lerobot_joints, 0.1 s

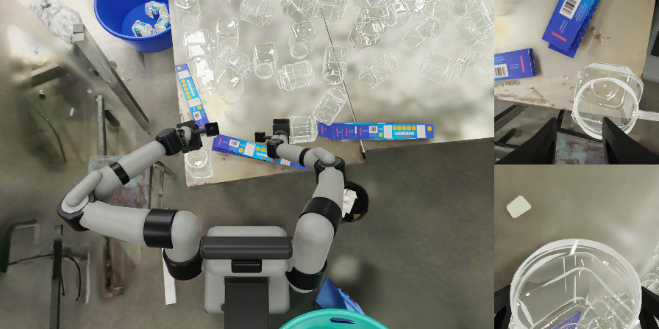R joints -53 17 -91 -66 9 50 -2, 527 -158 57, 59 -23 -77, 80 9 59, 88. L joints -57 73 -62 -130 20 48 -40, 400 181 259, 21 -21 -95, -96 -23 -17, 33. Camera -33 -3 1320, 31 0 -95, 0 -100 0
{"right_j1.pos": -53.0, "right_j2.pos": 17.4, "right_j3.pos": -91.3, "right_j4.pos": -65.8, "right_j5.pos": 8.5, "right_j6.pos": 49.8, "right_j7.pos": -2.4, "right_grip.pos": 98, "left_j1.pos": -56.7, "left_j2.pos": 72.6, "left_j3.pos": -62.2, "left_j4.pos": -130.1, "left_j5.pos": 20.4, "left_j6.pos": 48.5, "left_j7.pos": -40.1, "left_grip.pos": 36}

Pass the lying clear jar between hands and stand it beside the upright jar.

{"right_j1.pos": -52.7, "right_j2.pos": 16.7, "right_j3.pos": -90.8, "right_j4.pos": -64.7, "right_j5.pos": 8.2, "right_j6.pos": 49.2, "right_j7.pos": -3.1, "right_grip.pos": 93, "left_j1.pos": -56.7, "left_j2.pos": 72.6, "left_j3.pos": -62.2, "left_j4.pos": -130.1, "left_j5.pos": 20.4, "left_j6.pos": 48.5, "left_j7.pos": -40.1, "left_grip.pos": 38}
